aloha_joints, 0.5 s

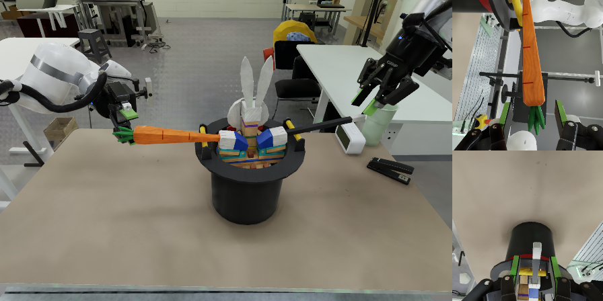R joints -14 -18 12 -120 26 98 76, 451 -316 288, -5 38 -92, -99 -16 -1, 38. L joints 32 25 -36 -102 -45 60 39, 392 203 258, -77 -63 -8, 1 -14 99, 56. Camera -64 7 562, 78 -1 -62, -1 -100 1
[0.561, 0.428, -0.624, -1.788, -0.788, 1.047, 0.678, 0.68, -0.252, -0.314, 0.209, -2.094, 0.458, 1.704, 1.323, 0.47]

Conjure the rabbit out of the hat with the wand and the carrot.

[0.559, 0.524, -0.610, -1.650, -0.754, 0.995, 0.633, 0.68, -0.265, -0.301, 0.186, -1.997, 0.441, 1.612, 1.333, 0.46]
